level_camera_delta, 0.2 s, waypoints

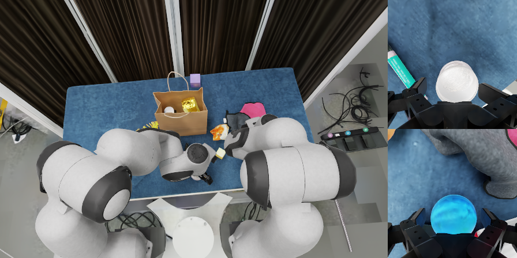R 255 1137 336, 0 100 0, 95 0 32, 84. L -4 1136 231, -2 100 1, 76 2 -65, 82. Camera 1165, -1 93 36, 100 1 0

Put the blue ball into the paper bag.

R500499501501500501501 L505508497499500498499
